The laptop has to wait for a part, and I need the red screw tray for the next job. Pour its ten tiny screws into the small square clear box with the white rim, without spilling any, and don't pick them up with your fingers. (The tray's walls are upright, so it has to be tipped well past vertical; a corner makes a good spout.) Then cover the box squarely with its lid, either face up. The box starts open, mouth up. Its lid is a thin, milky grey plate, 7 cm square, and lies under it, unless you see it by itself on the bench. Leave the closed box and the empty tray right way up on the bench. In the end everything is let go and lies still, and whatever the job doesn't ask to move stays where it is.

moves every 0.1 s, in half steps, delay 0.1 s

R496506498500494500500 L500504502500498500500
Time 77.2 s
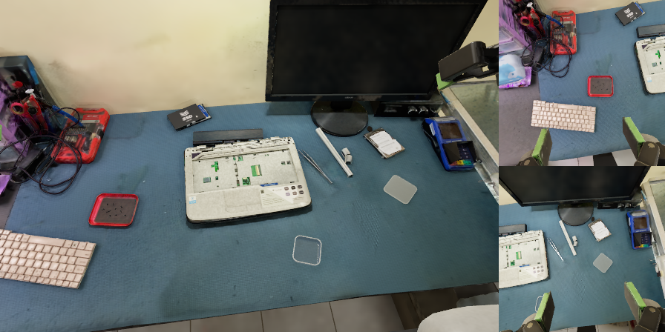C554 R577578341497587550600499508088e576539189 L397585324496590543600501507087e425536178

R494510497500490502500 L502508502498496500500
R485524492499480506500 L503520506498490498490
R479534491501470506500 L505528511496486498490
R475542489501464508500 L506540517496482496487
R477540489501464508500 L510544519495480495500
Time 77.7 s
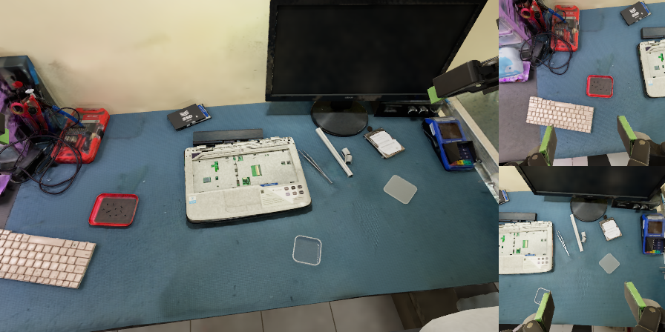C554 R573585339485587547596502528088e583540189 L398591325494591540598499517077e426533182

R477538489501462508500 L510546519495478495492
R475540489501462508500 L510546519495478495495
R475542489501464508500 L508546519497478494491
R477540489501464508500 L508548519497476494495
R477538489501464508500 L508548517495476495491
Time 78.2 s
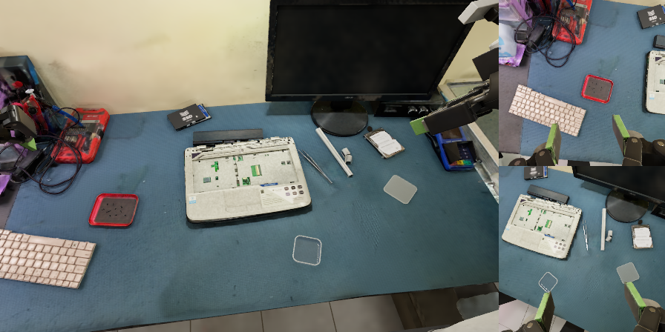C554 R567595336464585539580507559088e596543191 L400603330492593535592494538063e429525191

R477540489499464508500 L510546517495478495500
R477542489499464508500 L510546519495478495490
R479540490499464508500 L510546521495478493495
R479540490501464508500 L510548521495478495491
R479540490501462506500 L510546521495478495500
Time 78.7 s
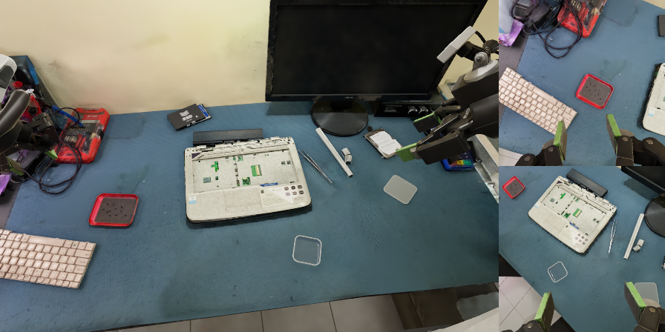C554 R561606333447582524555512582088e608542199 L403616334490596527582493556053e430518204

R479540490499462506500 L510546519495476495490
R481540492499464506500 L510546519495476493494
R481540492499464506500 L508548519495478493491
R481542490499464508500 L510548519495478495495
R481540490499464508500 L510546521496478496492
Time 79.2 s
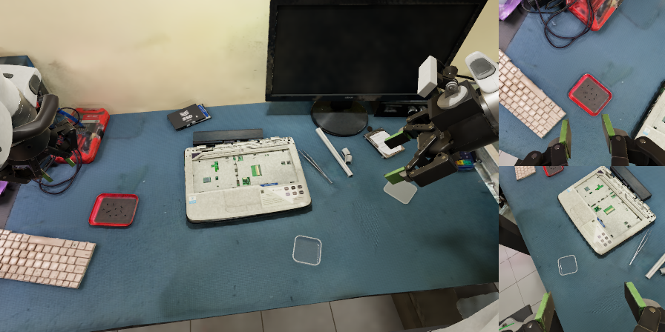C554 R555617329438578504523514596088e619539212 L406628338490597520568492573039e430513221

R481540492499464506500 L510546521496478496495
R479540490499462506500 L508546519495476495491
R481540492499462506500 L510546519493478495495
R483540492499464508500 L510546521495478495491
R481542492499464506500 L508548519495478495500
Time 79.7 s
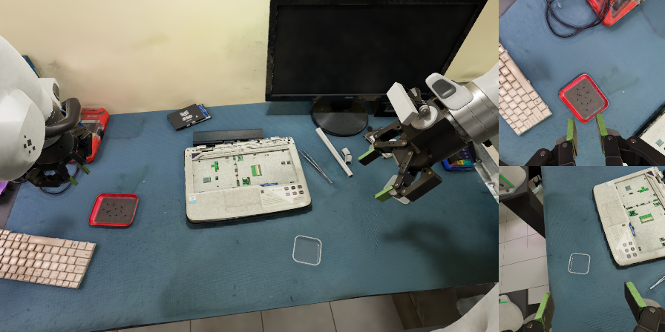C554 R549627326435574482489514598088e626535231 L408640342492599513550493586029e426510237

R481542490499464506500 L508548519495478495490
R481540492499464506500e520504589 L510546521495478495495
R483540492499464508500e518508589 L510546521496478496491
R483542492499464508500 L510548519495478495500
R481542492499464506500 L510548519495478493494
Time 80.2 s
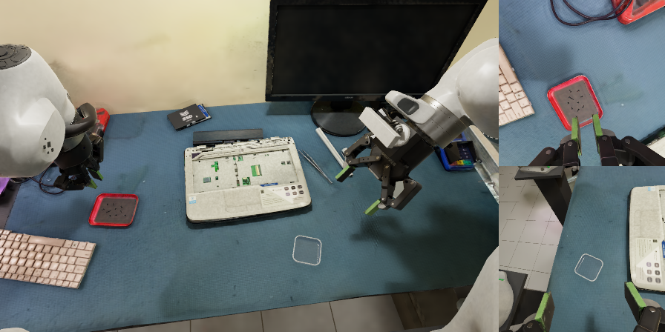C554 R543638322440570461456512589088e630536253 L411652346494600507531495595015e419511254

R481542492499462506500 L508548521495476493500
R481542492499464506500 L508546519496478496500
R483544492499464506500 L508546519495480495500
R483542490501464506500 L508538517496482496500
R481542492499464506500 L506534515496484498500
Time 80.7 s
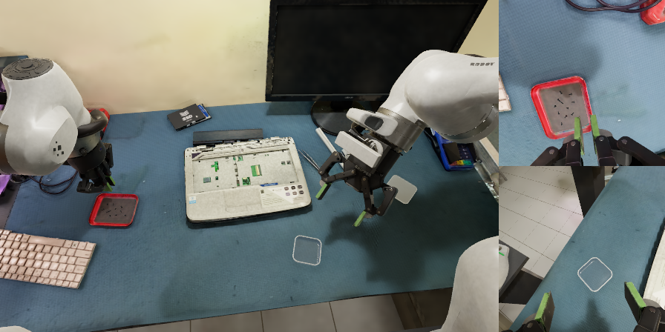C554 R538648319453567443428508569088e629539275 L413664351499600501511499599013e410515267

R483542492499464506500 L505520509498490500500
R481542492499462506500 L503512506498494500500
R481540492499466506500 L500506504
R485536494499470506500e491542561
R492526497500478504500e495536544
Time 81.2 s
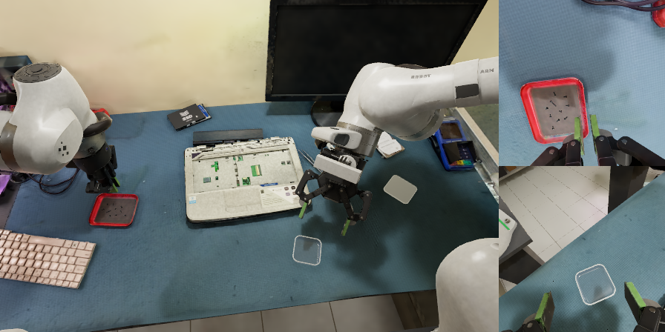C554 R533659316470565430409503542088e625547293 L414667352500600500505500600013e407518272

R494520497500482504500
R494518497500486502500
R492516497500486502500
R492514499500488502500
R496514500500490502500
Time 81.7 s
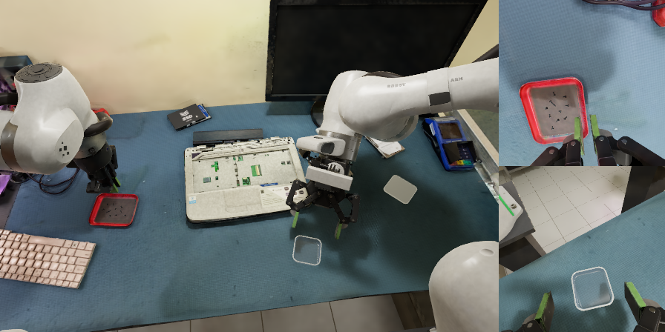C554 R531663315478564427404501529088e623552301 L414667352500600500505500600013e407518272

R500510500500494500500
R498510500500492500500
R496510500500490502500
R494508499500492502500
R498504500
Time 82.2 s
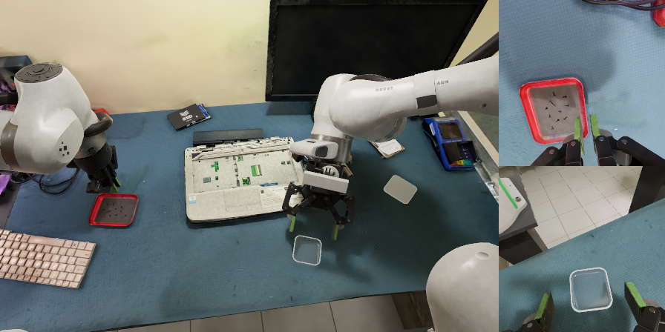C554 R529665314483564425403500522088e621554304 L414667352500600500505500600013e407518272

R504500500
hold
hold
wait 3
R500506500 L500506500
R500512500 L498512500
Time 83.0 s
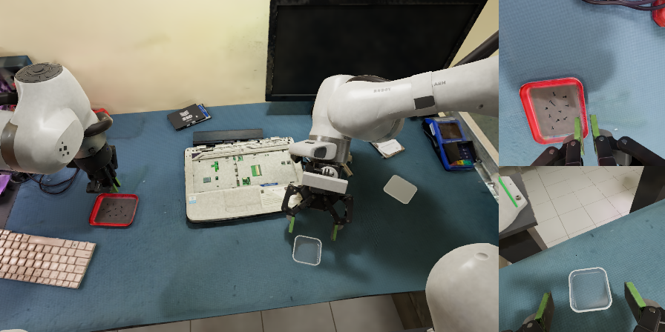C554 R530666314483564425402500522088e621555306 L414668352500600500505500600013e407518273

R498528500498500500495 L500524500
R494540499500500500495 L500534500
R494542501500500500493 L500534500
R496534502 L500528502
R500520502 L500516504
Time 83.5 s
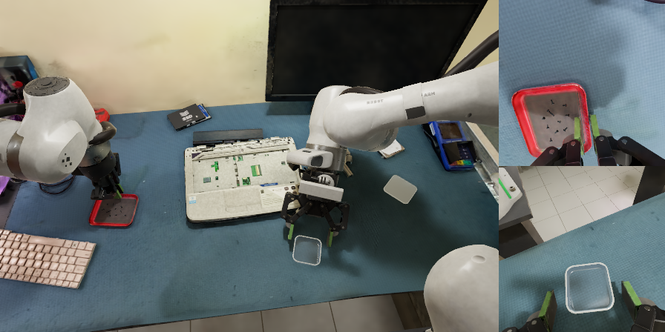C554 R530673314483564425402500522079e620558308 L414675352500600500505500600013e405521278

R498514502 L502510502
R498506502500500500489
R498506502500500500489
R498504502500500500460 L500500500500500498487
R500504502500500500460 L500500500500500498487
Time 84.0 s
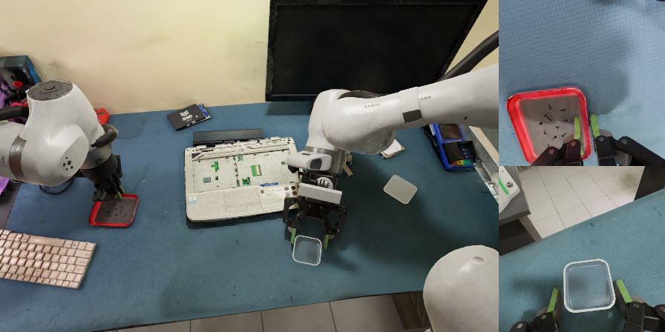C554 R530675314483564425402500522067e620559309 L414676352500600500505500600011e404522280

R500504502500502500460 L500502500500500500489
R498504502500502500460
R498498502500500500460 L502494500
R500492502500500500460 L502488500
R496476504500502502490e511498489 L506466499500502498497
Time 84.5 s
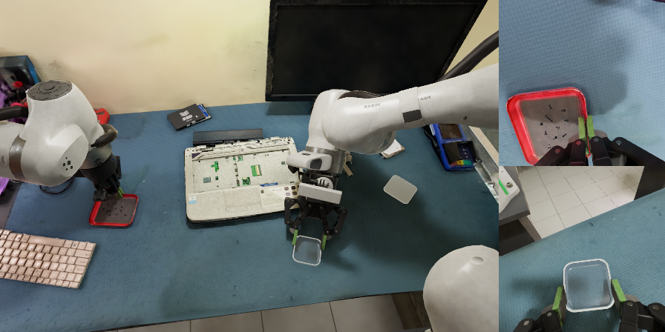C554 R529675314483564425402500522059e620559308 L414676352500600500505500600004e406521277

R494458503498504502490e516494484 L508448497
R483440506493512505490 L521424494500506498497
R473434509491516507490 L537416496500512496497
R458432517489522511490 L551408496501514494497
R451432522488526513490 L553406494503516494497
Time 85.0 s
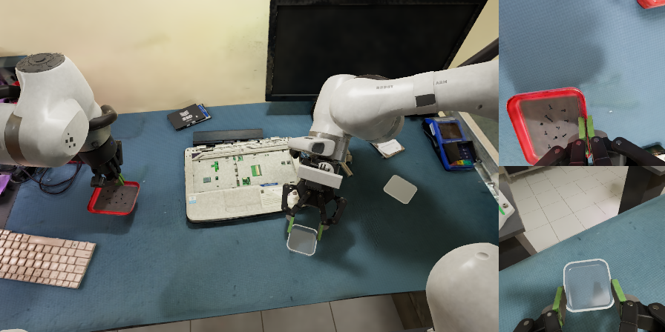C554 R523661317471559425406497533059e624559305 L421657353502600501513498599004e413515265

R447434526486530515490 L557406495503516494497
R447434524486530515490 L557406493501516494497
R445434524486528515490 L559406495501516492497
R445434524488528515490e528530485 L559404499501516492497
R445434524488528515490e528532483 L557406497501516494497
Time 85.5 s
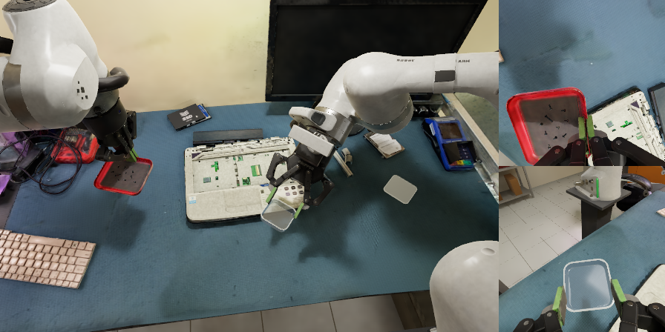C554 R509645325445545430419490558059e630564301 L437633352508600503528494596004e425511247

R447432524486530515490 L557406497501518494497
R449434522486530513490 L557406497501518492497
R445432524486530513490 L557406495501516492497
R445432524486528515490 L557406497503516494497
R447434524488528515490 L557406497503516494497
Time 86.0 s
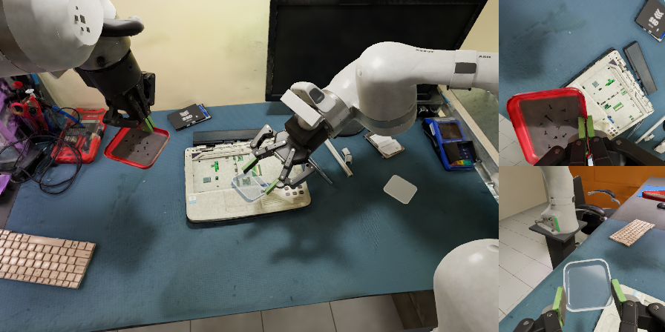C554 R495628332422529444439490579059e635571298 L452609352513599504543491590004e430511236

R447436524488530515490 L557406497501516494497
R445432524486530513490e515534492 L557406497501518492497
R447432524486530515490 L559410499501516492497
R447434526486530515490 L559414497501516492497
R447436524486530515490 L564428499502512486497
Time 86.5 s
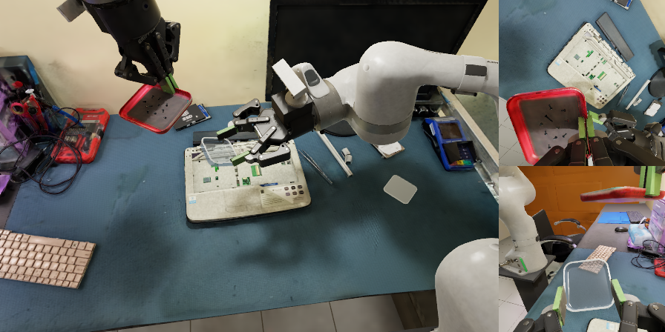C554 R481612340407512465464494593059e637579298 L467585352519598504555486582004e430511232

R447434524488528513490 L570444504503510478497
R460450517491520511490 L554474504503506478497
R475472509495512505490 L534490504502502484497
R489482505496508504490e495494505 L524496503501500490497
R491482505498506504490e496488504 L520496502501500492497
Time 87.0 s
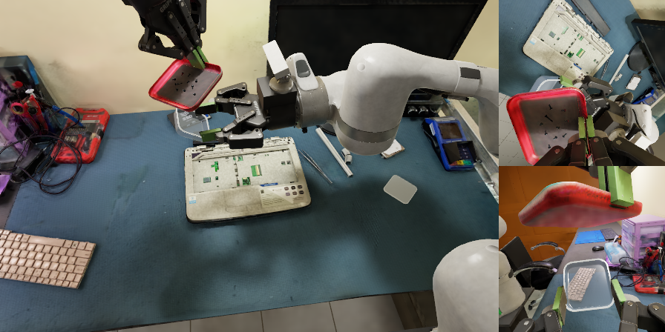C554 R472601345402503480480499598059e636585301 L479578353533594505555476580004e429511233

R490486501498506502490 L518494502501500492497
R490490503 L514496502501502492497
R492488501498504502490 L514498502501502492497
R494486503498504504490 L516498502501500492497
R494488503498506504490 L514498502
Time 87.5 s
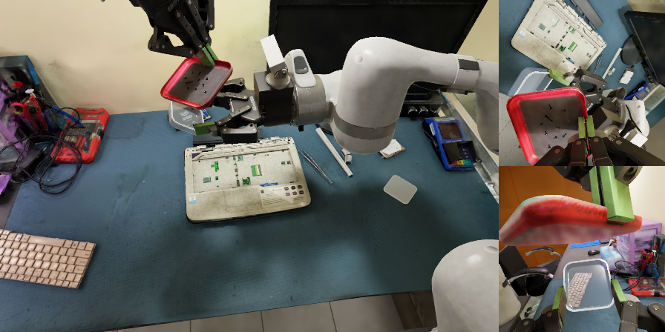C554 R470599346401501485485500599059e635584302 L483577354539592506554472580004e429510233

R494492499 L508498499
R496496496e498486502
R500496498e500486500
hold
hold
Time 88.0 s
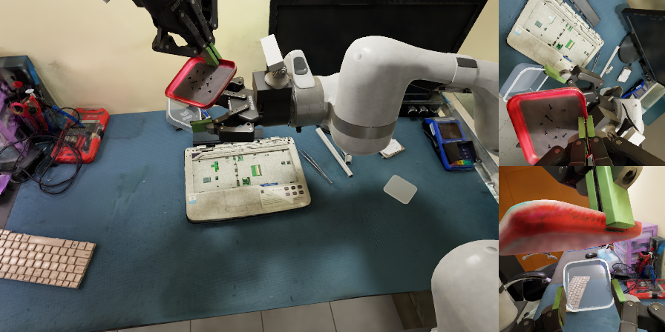C554 R470598346401500486486500599059e635585303 L484577354540592506554472579004e429510233

hold
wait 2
L512506501501500490497
R500498498500498500490 L522512503502500482497
L518518502505500478497
L510514501504500480497
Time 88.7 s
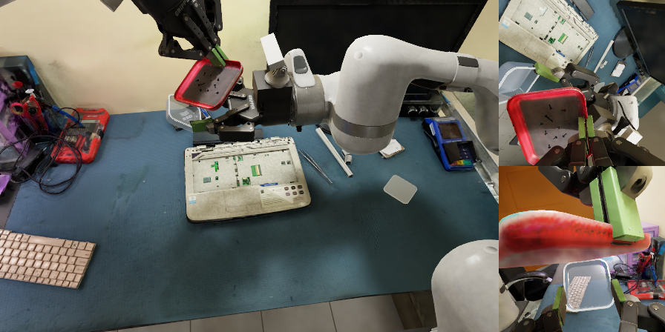C554 R470597346401500485485501599059e634584303 L488579354549587507550465579004e428510233

L504506498504500484497
Re498482500 L500504498501500490497
R498500500500500498490e496476500 L500500498501500492497
L498498498501500494497
L496498498503500494497
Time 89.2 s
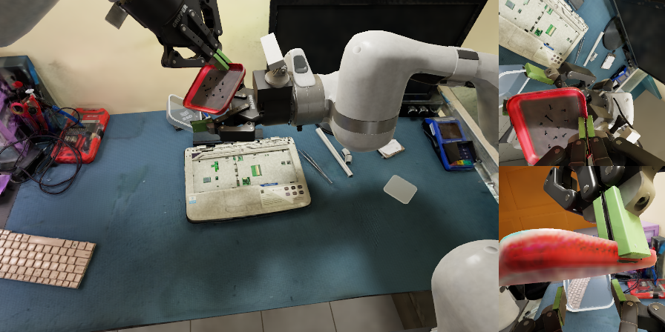C554 R470597346401501485485500599059e634581302 L488580354558581508546459579004e427510232

R500502500500500498490 L498496498503500494497
L498498498
L496500498500500496497
R500500500500500498490 L496498498501500494497
Re496476498 L496498498501502494497
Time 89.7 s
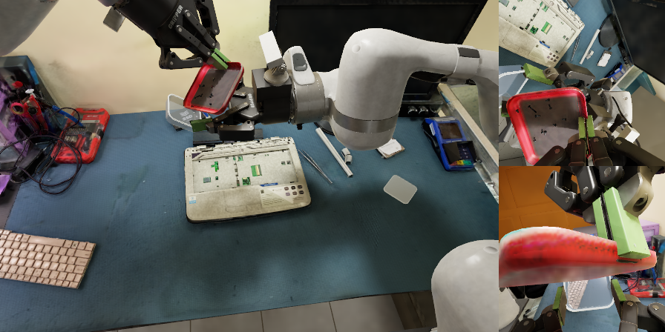C554 R470597346401502485485500599059e634580302 L487579355561579509544456578004e427510231

R500500500500500496490e496472498 L498496496501502494497
L498496496
R500498500500500496490 L496496496501500494497
L496498496501500494497
R500502500503500494490 L494496497501500490497
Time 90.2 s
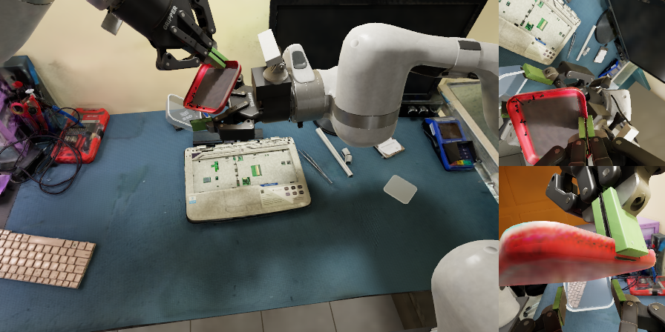C554 R470597346401504485485501599059e633575302 L487578354565575510543453578004e426510231

R500500498503500490490 L492494497502500486497
R500498498502500482490 L487490494503500478497
R502498500503500478490 L483488492505500474497
R504498500503500474490 L479486491506500466497
R504496500503500472490 L477484491506500462497
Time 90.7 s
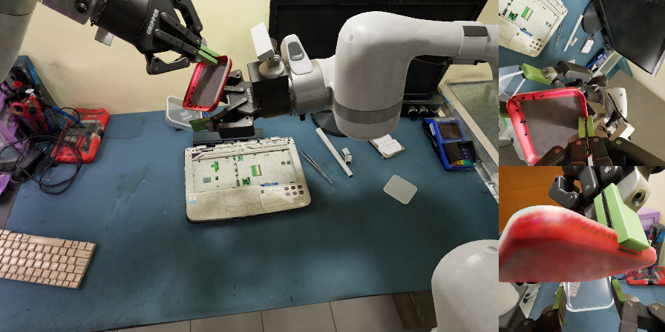C554 R470598346403518486485500599059e630563300 L483576354579560512532444576004e424510230

R502496498503500474490 L473488493507502460497
R500498498503500476490 L475488493506502462497
R502498500503500478490 L474490495504502462497
R504498500503500478490 L474492495504500462497
R502498498500500480490 L476494495506500468497
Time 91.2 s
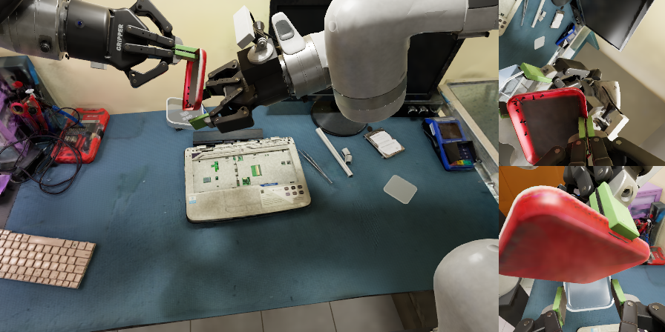C554 R470597346409538487486499599059e623544293 L476573353595529514510433573004e421510232

R500500498500500484490 L481496494505500474497
R500500500501498488490 L486496496503502478497
R502498500501500488490 L484498498502500480497
R502498498501500488490 L486498498502500482497
R502500498502500486490 L487496494504500482497
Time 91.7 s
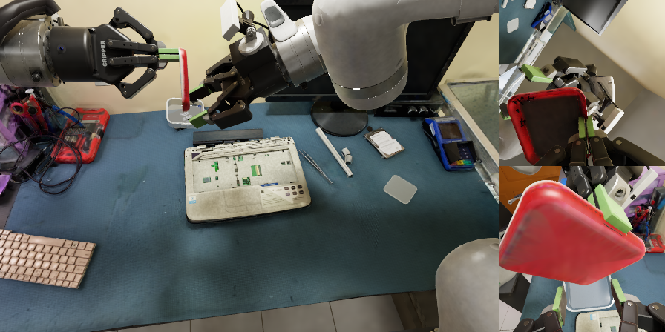C554 R470597346413548487485500599059e617534288 L472572352598510515496430571004e418510238

R500500498502500486490 L487498494504502480497
R500500500502500486490 L482502498503500478497
R500500498502500482490 L478500497503500472497
R502500500503500478490 L474500495506500466497
R500498498502500482490 L472504495506502462497
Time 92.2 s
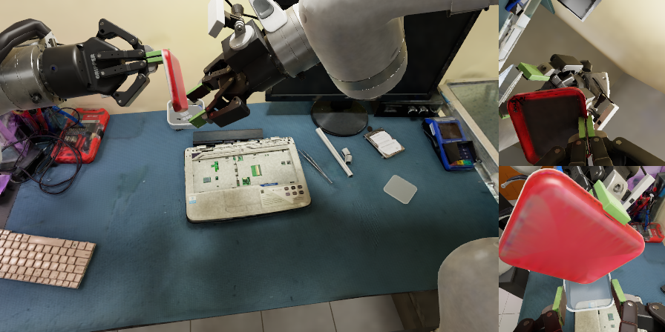C554 R471597346421560489485500599059e611527284 L467572351598487515480430569004e415510247

R498498498499500488490 L472506497506502462497
L474506497506500462497
L474506497505500460497
L474510495505500460497
L474512497507500460497
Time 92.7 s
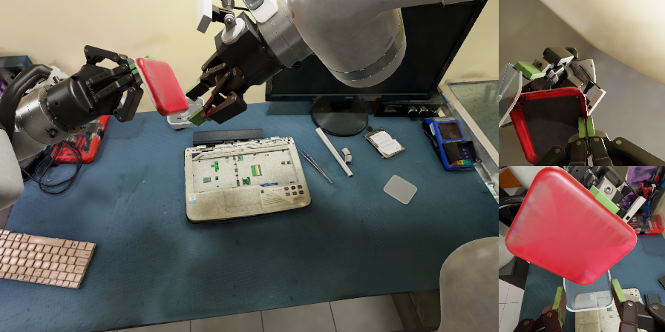C554 R471596346424563488485500599059e607524281 L460574350587453513457438565004e409516267

L476512497506502462497
L478512497506502462497
L486508498505500476497
L488508499504500480497
L488502497505500478497
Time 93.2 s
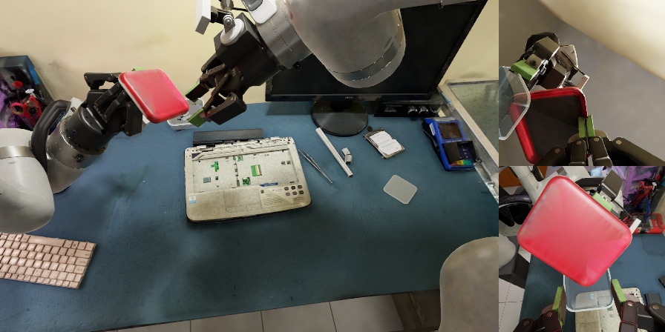C554 R471597346424564488485501599059e606523280 L455577349572432511442448563004e405526285

L486512498503500474497
L492512501502500484497
L492502501503502488497
L490500497504502484497
L490512497503502478497
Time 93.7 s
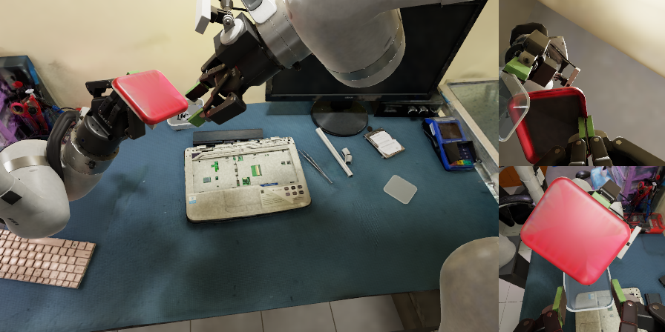C554 R471597346424564488485501599059e606523280 L453579349560420509434457562004e404533293

L492514499502500480497
L496502502503500488497
L498496500
L498496500
hold
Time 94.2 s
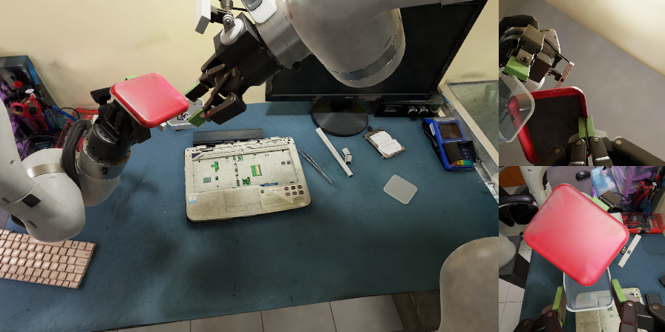C554 R471596346424564488485501599059e606523280 L452581349552415507430462561004e403537297

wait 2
R504510500 L498494498499500506497
R508518501 L498490498497500512497
R524540501500498500490 L496482498495500524497
R536552502502496500490 L496478498494500532497
R550552502500492502490 L492494497492500531497
